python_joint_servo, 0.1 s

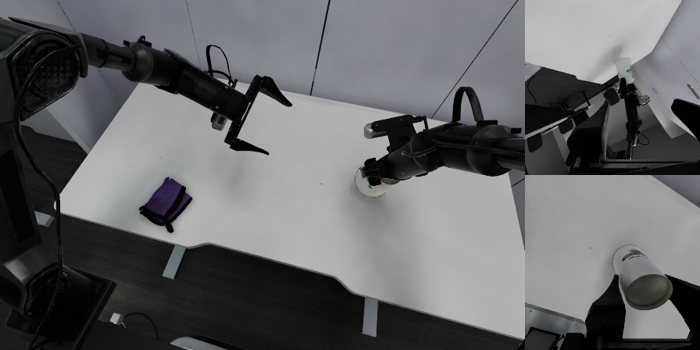R joints 18 112 -59 -16 20 6, 396 -201 158, 37 3 -93, 40 -91 13, 65. L joints -7 120 -74 -76 63 -17, 387 53 239, 4 -88 -47, 84 -22 49, 99. Camera 13 -22 685, 49 13 -86, 26 -97 0
right.servo_j([0.313, 1.953, -1.029, -0.279, 0.347, 0.111])
right.gripper.move(0.065)
left.servo_j([-0.126, 2.099, -1.288, -1.321, 1.105, -0.299])
left.gripper.move(0.099)

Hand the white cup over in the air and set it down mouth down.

right.servo_j([0.200, 2.113, -1.277, -0.040, 0.696, -0.162])
right.gripper.move(0.063)
left.gripper.move(0.100)
